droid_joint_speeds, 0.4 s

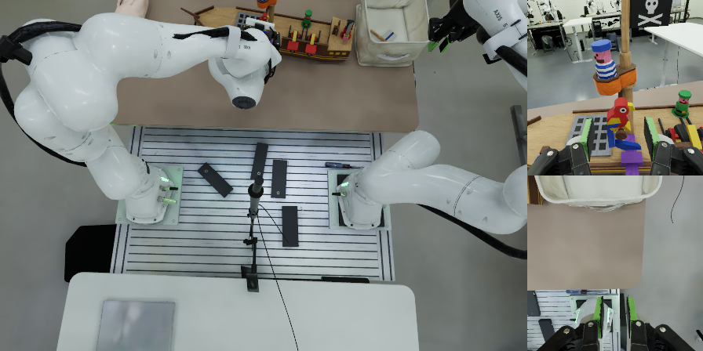R joints 40 -48 -39 -129 -28 86 13, 349 -520 282, 0 1 -100, 0 -100 -1, 29. L joints -54 2 1 -134 117 129 -136, 492 -12 180, 97 -13 -19, -15 -99 -7, 60. Camera -240 -26 1003, 25 0 -97, 3 -100 1

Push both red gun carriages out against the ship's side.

[0.00, 0.00, 0.00, 0.00, 0.00, 0.00, 0.00, 0.67, -0.02, -0.34, 0.00, -0.26, -0.21, 0.13, 0.19, 0.31]
